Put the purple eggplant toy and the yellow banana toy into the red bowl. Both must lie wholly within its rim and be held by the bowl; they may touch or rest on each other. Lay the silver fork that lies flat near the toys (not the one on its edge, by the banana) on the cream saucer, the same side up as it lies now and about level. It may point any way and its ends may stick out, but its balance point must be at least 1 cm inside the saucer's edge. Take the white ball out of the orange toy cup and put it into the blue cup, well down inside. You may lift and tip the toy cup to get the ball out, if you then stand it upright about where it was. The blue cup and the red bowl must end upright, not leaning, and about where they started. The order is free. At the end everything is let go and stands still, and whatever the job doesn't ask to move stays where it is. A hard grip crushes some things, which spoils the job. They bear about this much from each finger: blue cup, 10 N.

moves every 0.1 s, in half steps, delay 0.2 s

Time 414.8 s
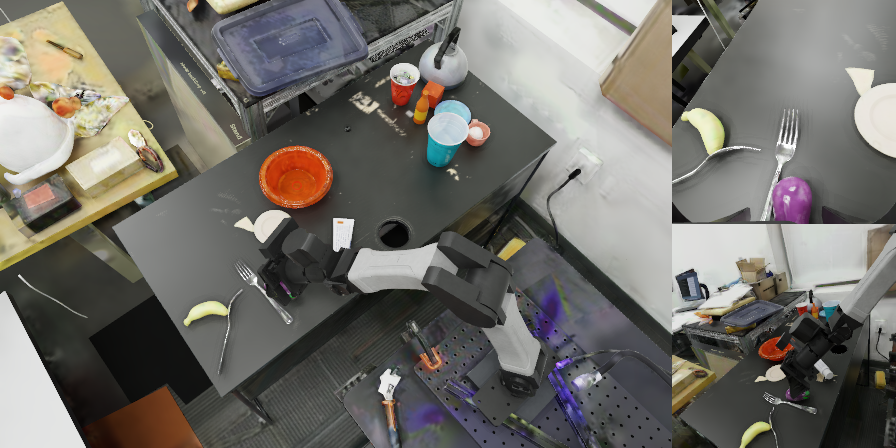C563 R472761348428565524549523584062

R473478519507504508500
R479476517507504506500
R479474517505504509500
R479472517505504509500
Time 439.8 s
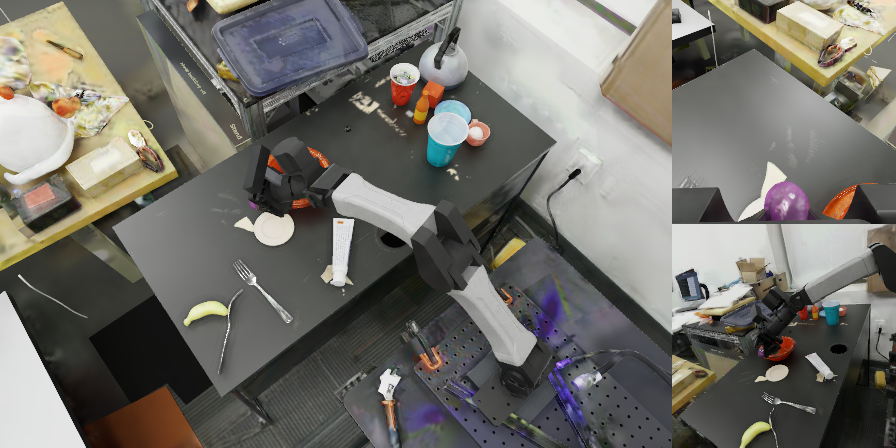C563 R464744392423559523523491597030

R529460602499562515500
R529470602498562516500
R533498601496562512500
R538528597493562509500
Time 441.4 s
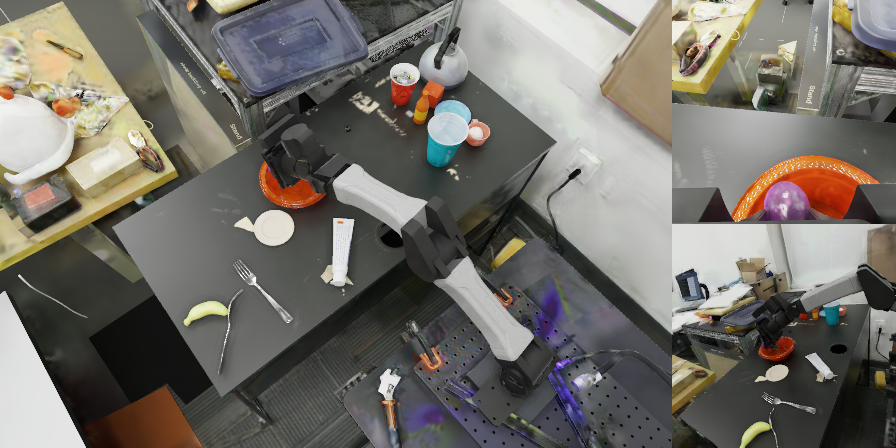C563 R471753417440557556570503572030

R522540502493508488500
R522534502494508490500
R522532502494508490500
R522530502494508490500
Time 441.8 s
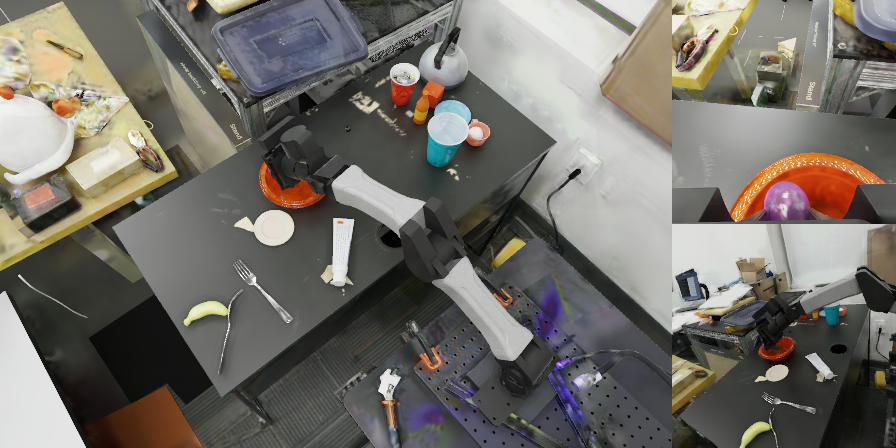C563 R471755417440558556570503571030

R522530502496508489500
R522530502496508489514
R520526501496506491514
R515520501495504493510
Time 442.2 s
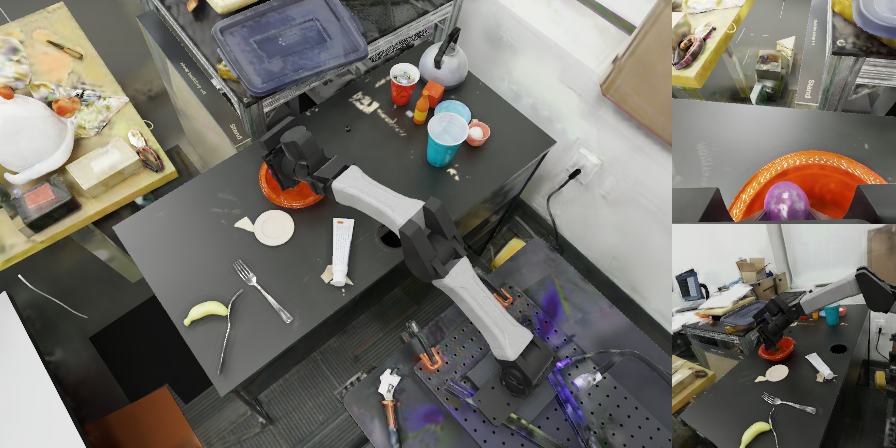C563 R472756417442559557571502570033

R509508501
R503500503
R500494504
R497492503
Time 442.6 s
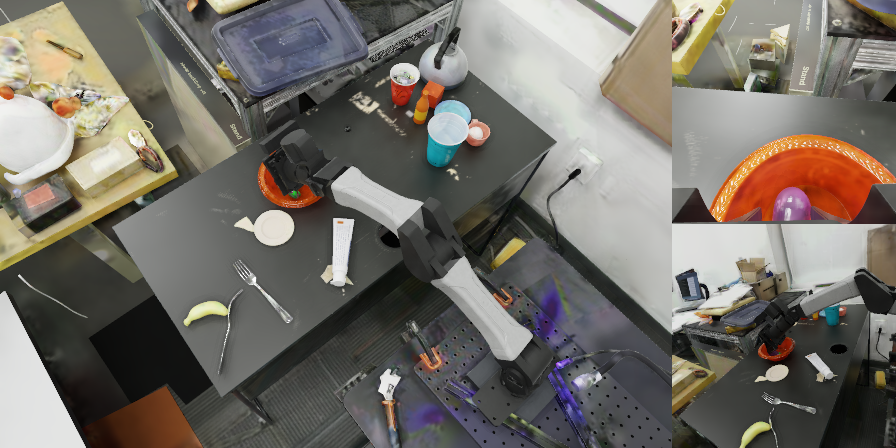C563 R474759417445562556572501569042

R496494501
hold
hold
hold
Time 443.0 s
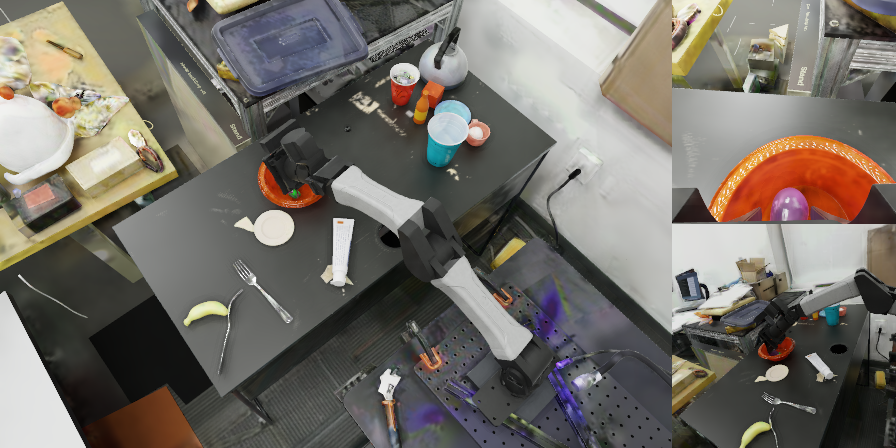C563 R474759417446562556573501569042

R498496501
hold
R497496499
hold
R501480497
R502462495
R506426489
R511390483
R509366456500500500500
R501362463504500505500
R496350446506500504500
R491390420503498501500
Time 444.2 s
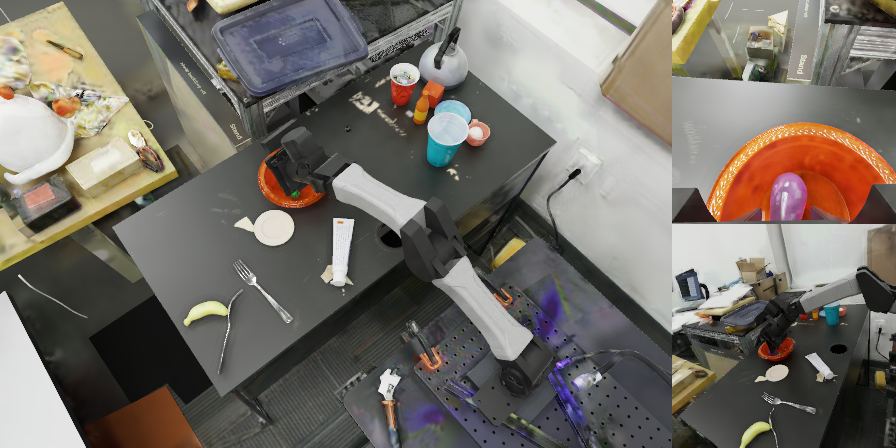C563 R477756415448566554573502568042

R490442392495498493500
R489478393493496492500
R487492395493498492500
R492488402495500493500
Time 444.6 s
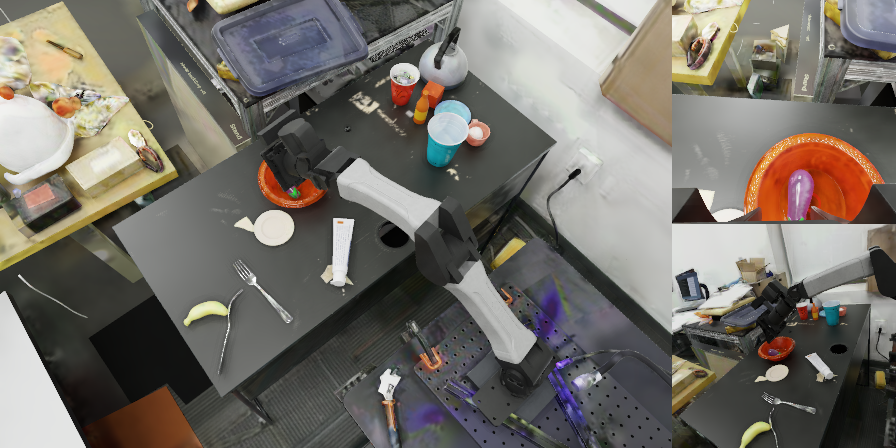C563 R475743404447566554572502569042

R494472406496502495500
R492452435
R489444432503502503500
R494452423501502502500
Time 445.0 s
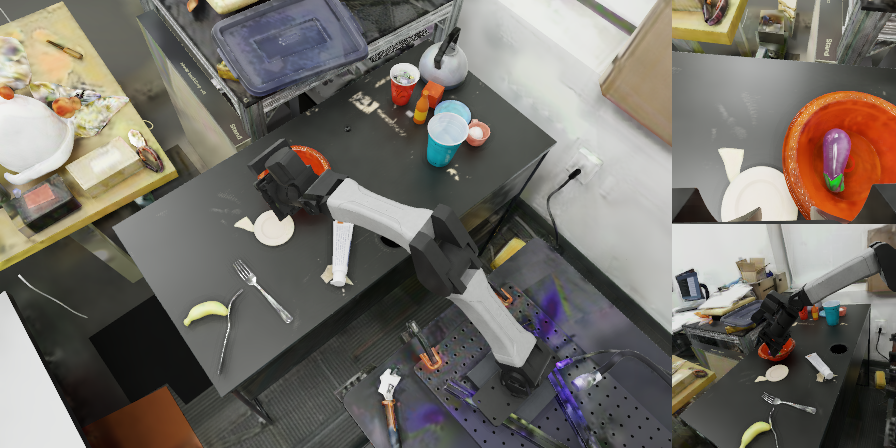C563 R473749390451572549572501570042

R494464408499502498500
R493464426
R491466422500500500500
R496468418497502499500
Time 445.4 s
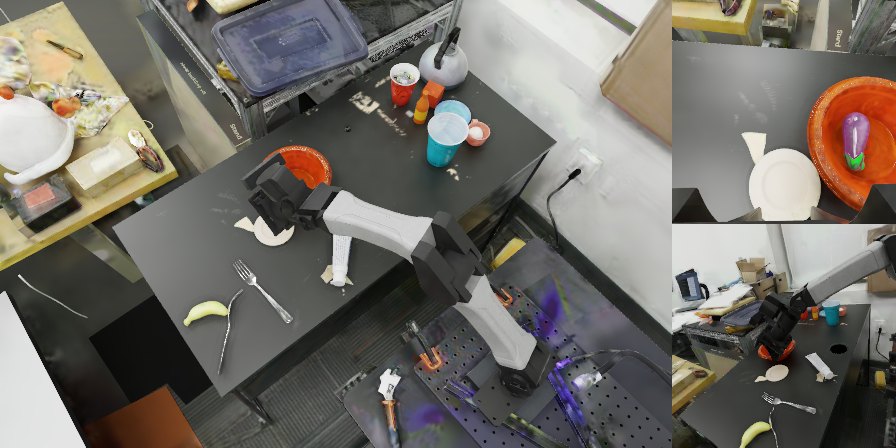C563 R471749380453574548572501570042

R499470408497502497500
R500466427
R499470421499500498500
R502474418499502496500
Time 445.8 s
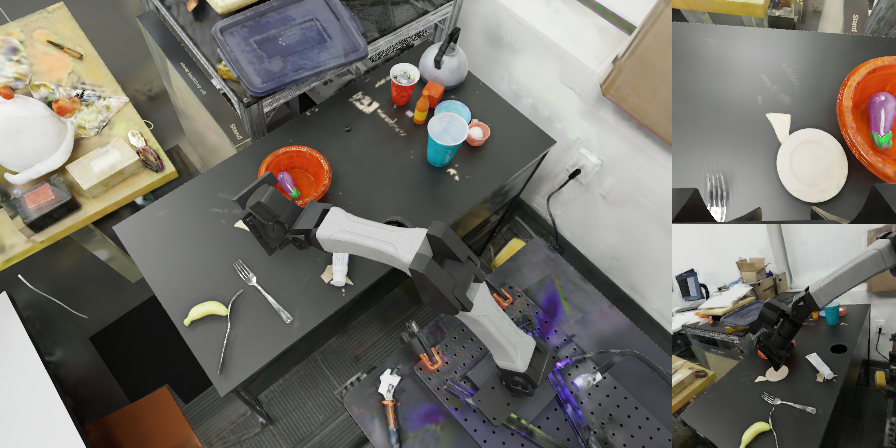C563 R469751369454576546572501570042

R505480408496502495500
R503474426
R506482431
R508488443
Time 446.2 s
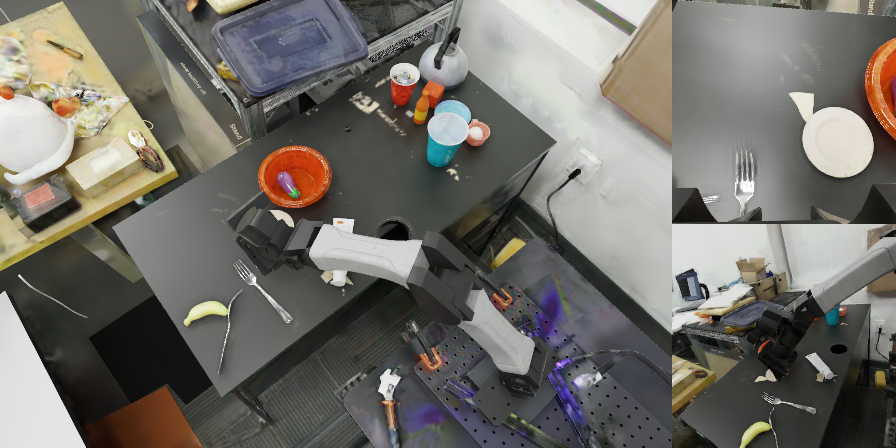C563 R467753358457579543571501570042

R508492450503504501500
R497486454
R489478459504500509500
R490474469504500509500
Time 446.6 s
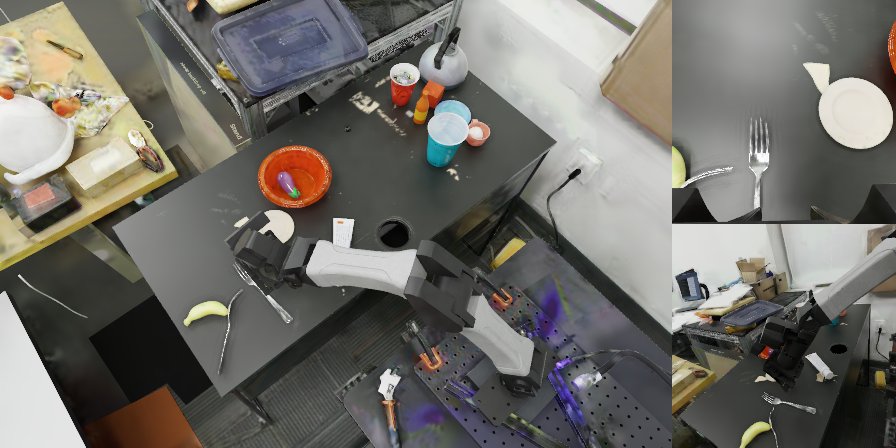C563 R469757351461582542572499569042

R489474478504500509500
R487472484506500510500
R487476484506500510500
R488480479506498510500
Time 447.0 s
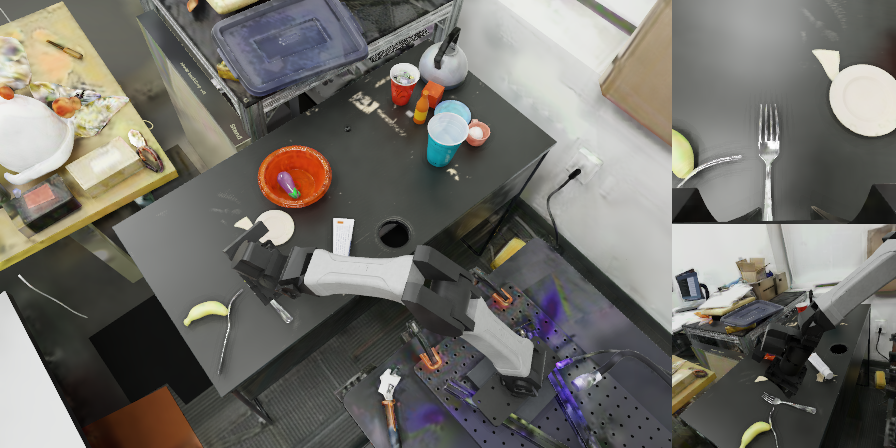C563 R470759348462582542573499569042

R489484476506498510500
R487484477504498511500
R486476482504498511500
R485470489505498513500
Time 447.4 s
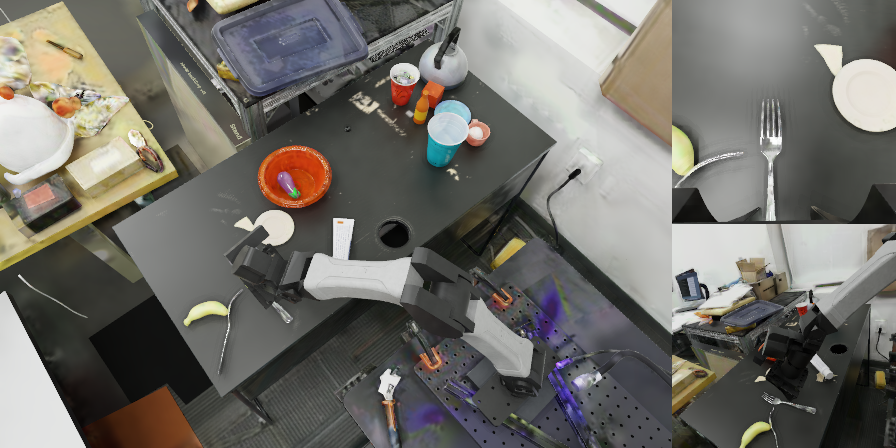C563 R470761345462582542573498569042

R486468491506498510500
R487470490506498510500
R487468490506498510500
R487468490504498511500
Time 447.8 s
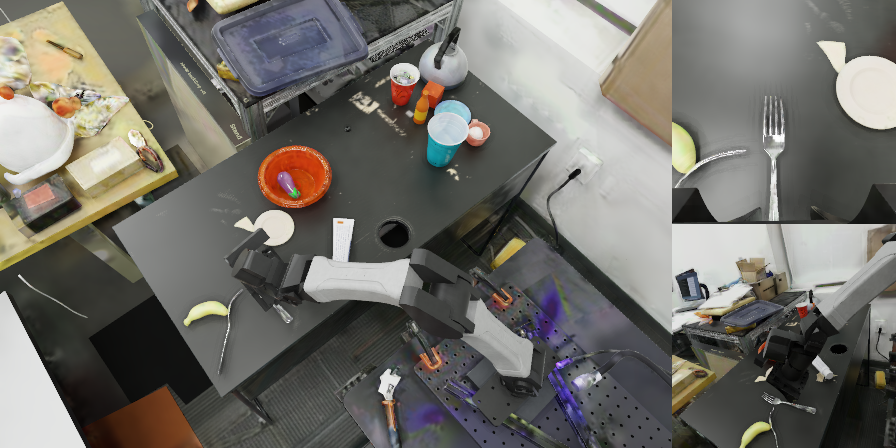C563 R470762345462582542573499569042

R488468492504498509500
R488466496504500509500
R490472502503500507500
R494486502
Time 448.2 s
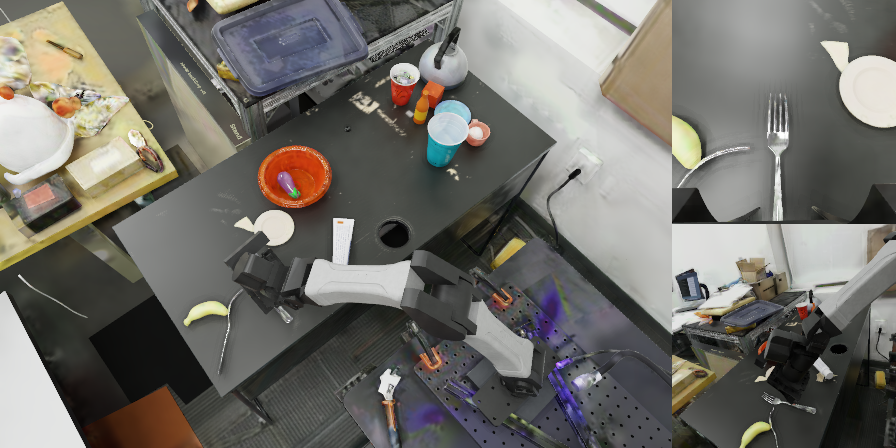C563 R469760344459580543572500569042

hold
R504510500
R506510500
R506510500
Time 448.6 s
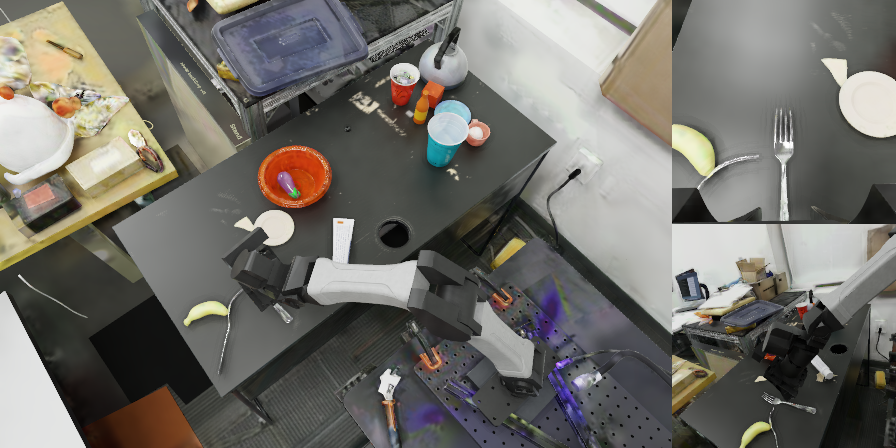C563 R467757344457579544572501569042

R506510500
R504510500
R506510498
R504510499
R504510500
R504510500
R504508500
R504508499
R504508499
R504508499
R504508499
R503508501
R502506499
R500506500
R500506500
R497510503
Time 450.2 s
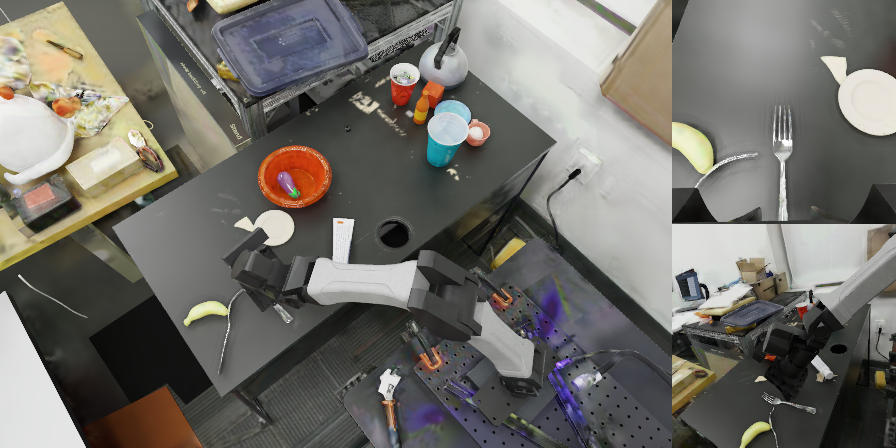C563 R468757344457579544572501569042

R493512505
R490514508
R487508510
R485504510501500504496
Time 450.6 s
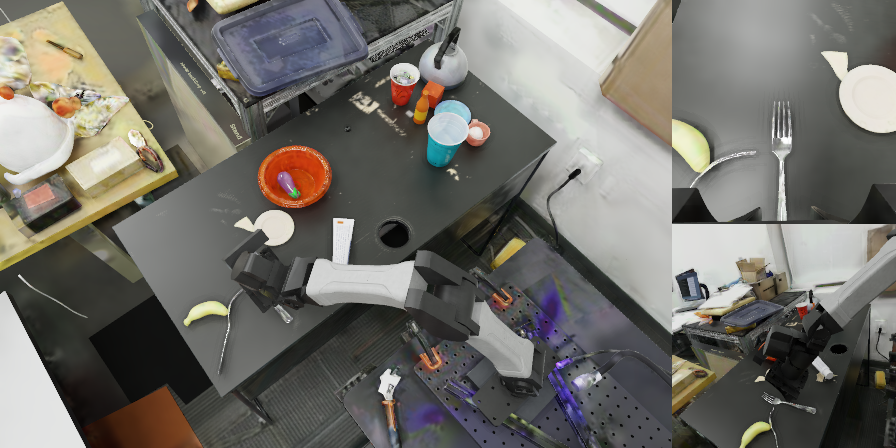C563 R468760344459580543572500569042

R480500510
R478502511
R481502512
R483504511
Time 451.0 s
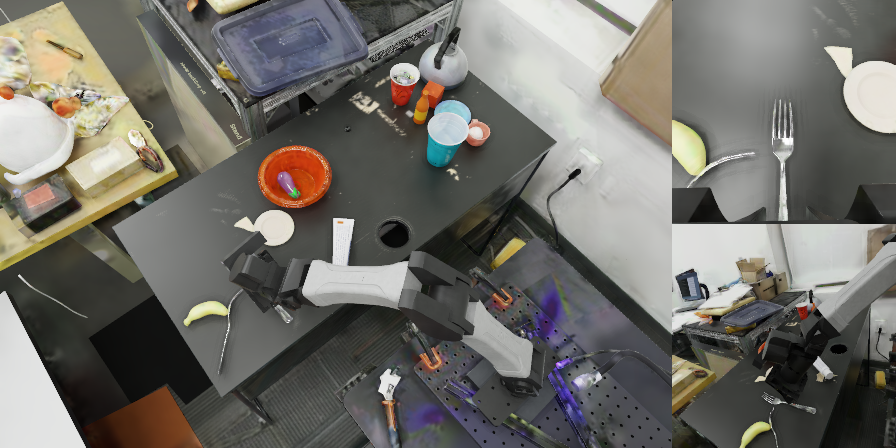C563 R467762344459580543572499569038

R482504514
R479504517502498506500
R481502516502498506500
R481502516503500507500
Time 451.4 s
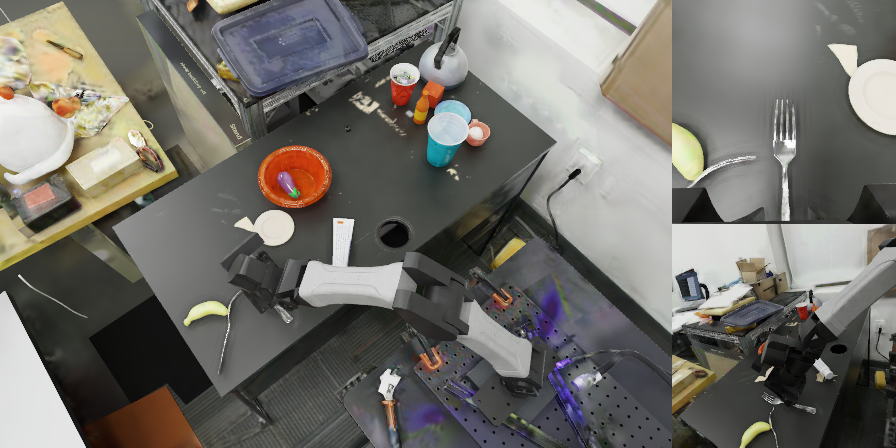C563 R466764344460581543572499569038

R481504516503500507500
R479504517503500507500
R477504519504500509500
R477504519504500509500
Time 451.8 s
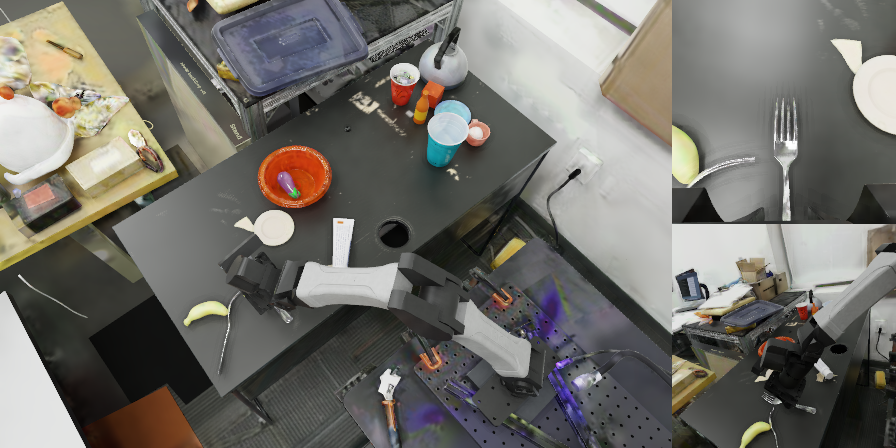C563 R466767345461582543572498569038

R477500519504500511500
R475502518502498512500
R477508519504498511500
R477508518504498511500
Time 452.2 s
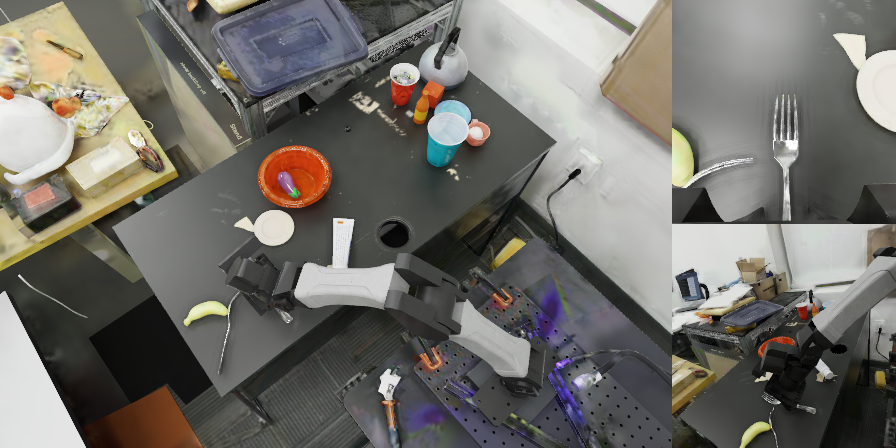C563 R466768345461582543572498569038

R479514519504500509500
R500500500500500500500
hold
hold
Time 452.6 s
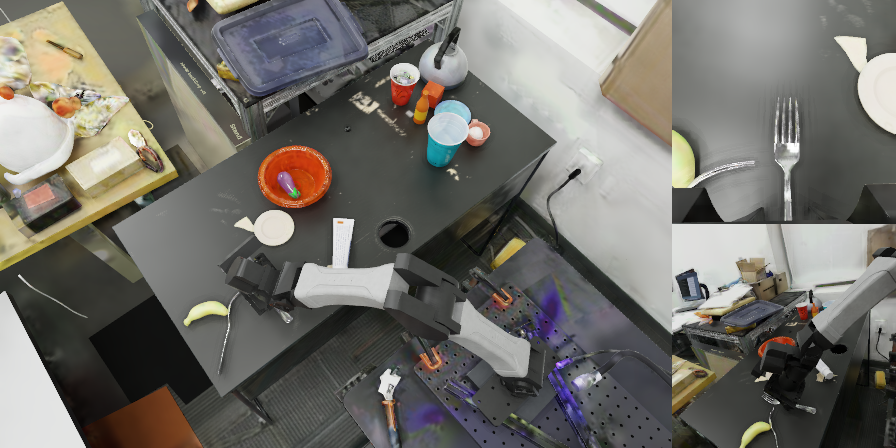C563 R465768345461581543572498569038

hold
R501502502500500500495
R501500502500500500495
R501500502500500500490
R501502502500500500490
R501502502500500500490
R500502500500500500493
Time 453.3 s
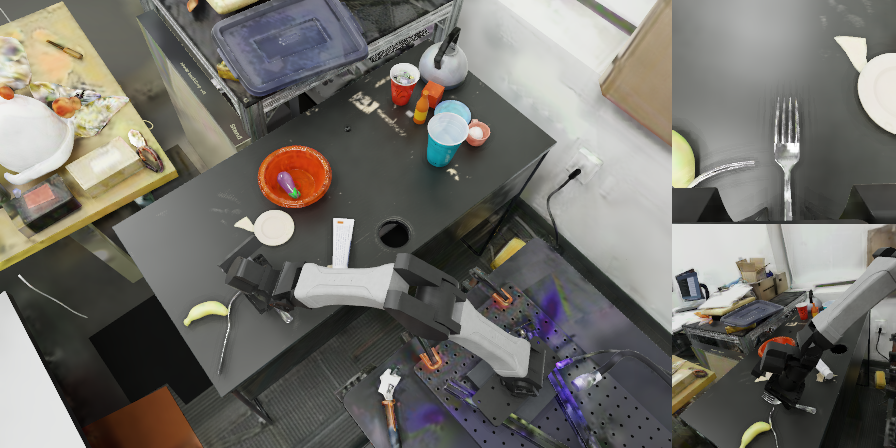C563 R465768345461581543572498569014

R500500500500500500491
R500500500500500500495
R500502500500500500495
R500500500500500500495
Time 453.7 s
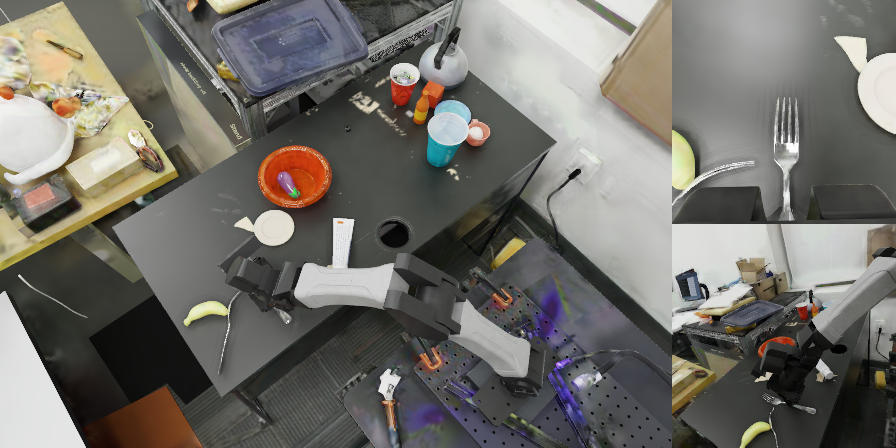C563 R465768345461581543572498569007

R500500500500500500495
R500500500500500500495
R500500500500500500495
R498492501501500502505
R494484502
R494484502
R494486502
R494486502
